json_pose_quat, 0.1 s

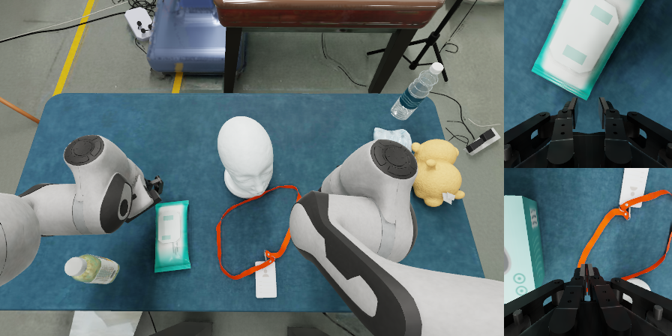R 401 -153 165, 1 15 -99, -18 97 14, 1. L 432 293 76, 0 -2 -100, -63 77 -2, 26. Camera 214 -10 864, 39 2 -92, 5 -100 0
{"right": {"position": [0.401, -0.153, 0.165], "rotation": [0.010, -0.088, 0.993, 0.073], "gripper": 0.001}, "left": {"position": [0.432, 0.293, 0.076], "rotation": [0.003, 0.336, -0.942, 0.012], "gripper": 0.026}}

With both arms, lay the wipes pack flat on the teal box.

{"right": {"position": [0.382, -0.115, 0.156], "rotation": [0.019, -0.093, 0.990, 0.106], "gripper": 0.000}, "left": {"position": [0.412, 0.302, 0.083], "rotation": [0.010, 0.393, -0.920, 0.009]}}
